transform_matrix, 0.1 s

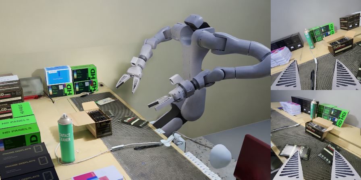R 390 -125 165, 64 50 -58, 68 -73 12, 106. L 361 264 193, 93 1 -37, -10 -95 -28, 119. Camera 950 1628 829, -32 -88 -34, -94 34 0
right matrix: 0.362 0.676 0.642 0.390 0.465 -0.727 0.505 -0.125 0.808 0.116 -0.578 0.165; gripper: 0.106
left matrix: 0.361 -0.102 0.927 0.361 -0.302 -0.953 0.013 0.264 0.882 -0.284 -0.375 0.193; gripper: 0.119

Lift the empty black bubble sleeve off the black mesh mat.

right matrix: 0.296 0.778 0.554 0.395 0.583 -0.607 0.540 -0.109 0.757 0.163 -0.633 0.160
